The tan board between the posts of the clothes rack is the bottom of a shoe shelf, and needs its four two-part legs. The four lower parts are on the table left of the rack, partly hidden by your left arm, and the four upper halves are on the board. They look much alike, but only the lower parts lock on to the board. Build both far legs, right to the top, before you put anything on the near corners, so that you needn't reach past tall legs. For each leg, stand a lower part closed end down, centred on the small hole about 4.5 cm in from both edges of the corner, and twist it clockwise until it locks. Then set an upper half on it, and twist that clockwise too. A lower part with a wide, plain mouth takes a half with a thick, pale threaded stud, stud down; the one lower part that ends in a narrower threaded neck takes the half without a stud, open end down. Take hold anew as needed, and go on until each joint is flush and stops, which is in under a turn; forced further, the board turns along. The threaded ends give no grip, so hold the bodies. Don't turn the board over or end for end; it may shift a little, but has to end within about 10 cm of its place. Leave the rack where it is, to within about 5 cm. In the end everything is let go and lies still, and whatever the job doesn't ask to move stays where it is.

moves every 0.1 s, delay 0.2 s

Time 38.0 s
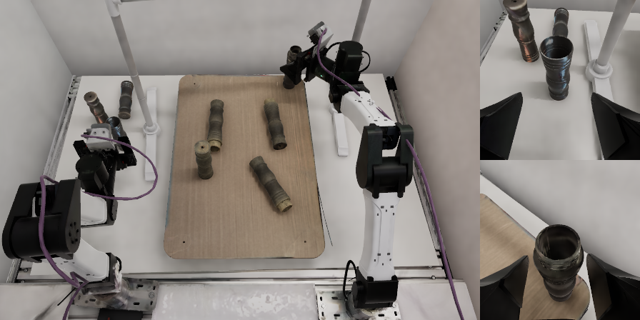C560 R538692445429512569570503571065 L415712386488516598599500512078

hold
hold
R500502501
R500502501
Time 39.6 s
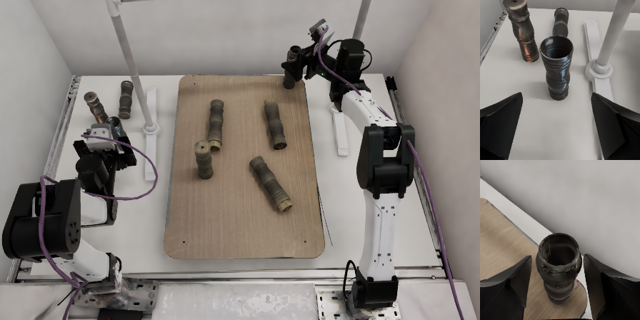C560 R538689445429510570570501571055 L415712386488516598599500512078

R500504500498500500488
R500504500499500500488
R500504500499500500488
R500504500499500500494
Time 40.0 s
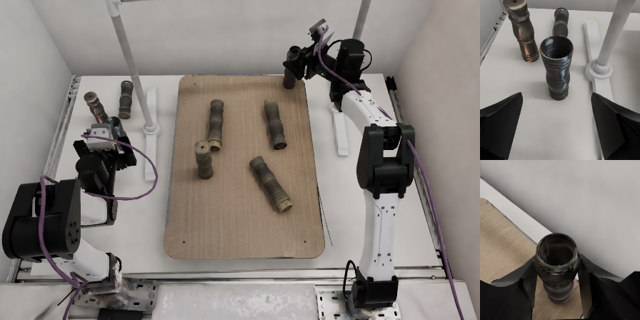C560 R538689445429510570570501571042 L415712386488516598599500512078

R500504500499500500494
R509503505499515500494
R518502510500530500504
R521504508500539500500
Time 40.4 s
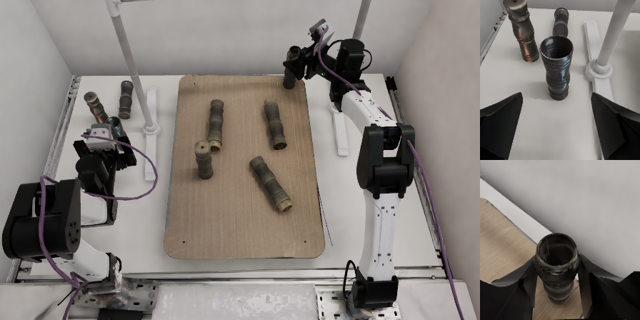C560 R538689445429510570570501571042 L415712386488516598599500512078

R523505507500544499500
R524506505500544499500
R525506503499544499500
R526507501499544499500
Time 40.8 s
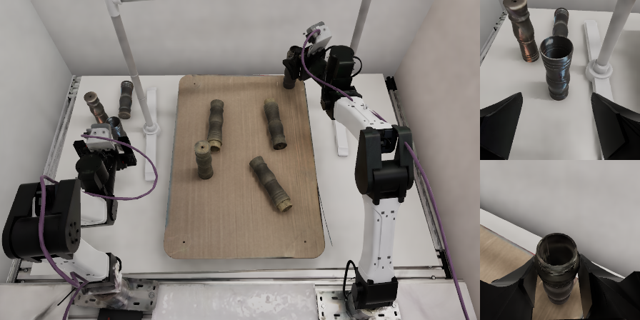C560 R539689446451510586587501549042 L415712386488516598599500512078

R526507498498544499500
R518505497499538500500
R510504496499533500500
R509504497499524500500
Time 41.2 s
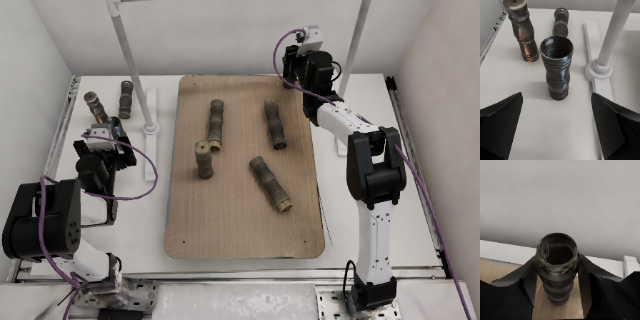C560 R540689447483510598599500517042 L415712386488516598599500512078

R508503499499516500500
R507503500499510500500
R506503500500507500500
R505503501500506500500
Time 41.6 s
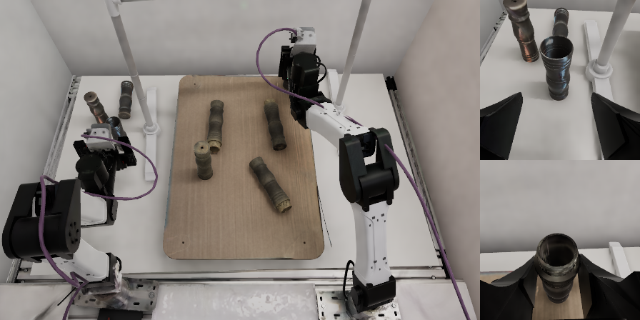C560 R541689446501511599600499499042 L415712386488516598599500512078

R504503501500505499500
R504503501500504499500
R503503501500503499500
R503503501
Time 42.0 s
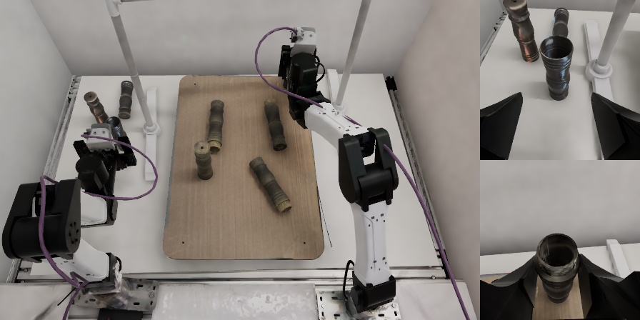C560 R542689446506511599600500494042 L415712386488516598599500512078

R503503501
R503503501
R502503501
R500502500
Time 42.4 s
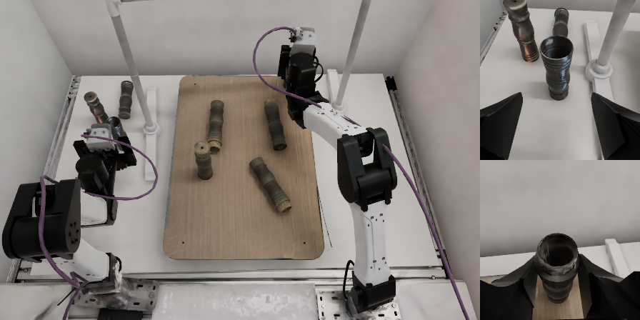C560 R542689446507511599600500493042 L415712386488516598599500512078

R499502500
R499502500
R499503500
R499502500
R499502500
R499502500
R499502500
R499502500
R507504497499513499500
R516505495498527499500
R518506493498535499500
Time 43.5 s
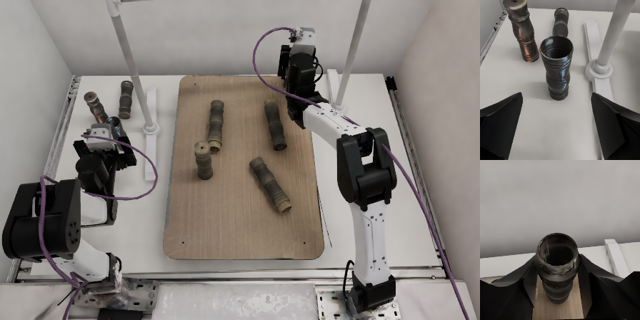C560 R542689446508510599600500492042 L415712386488516598599500512078

R519506492498538499500
R519506489498538499500
R518506488497537499500
R511503491498532501500
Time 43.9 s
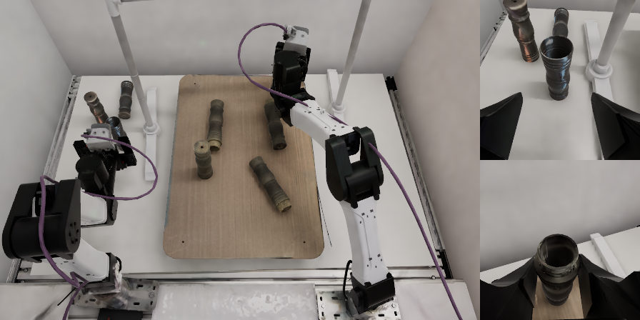C560 R543689447533509594595498467042 L415712386488516598599500512078

R505501494499527502500
R504501494499519501500
R504501492498512501500
R505502490498507500500
